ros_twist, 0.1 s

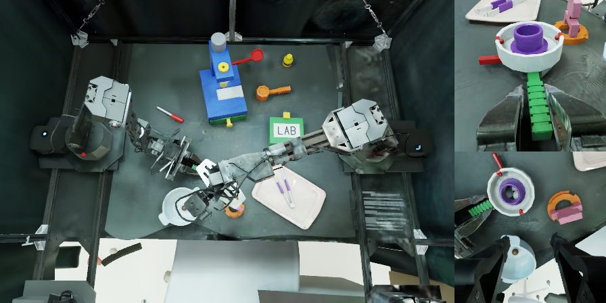R -169 36 122, -3 10 -99, -72 -69 -5, 51. L -94 93 16, -37 -90 -25, -93 38 0, 16. Camera -300 20 983, 27 -1 -96, 1 -100 1

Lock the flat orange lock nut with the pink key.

right_twist: {linear: {x: -0.066, y: -0.073, z: -0.067}, angular: {x: -0.19, y: -0.11, z: 0.55}}
right_gripper: {position: 0.056}
left_twist: {linear: {x: 0.000, y: 0.000, z: 0.000}, angular: {x: 0.00, y: 0.00, z: 0.00}}
left_gripper: {position: 0.000}
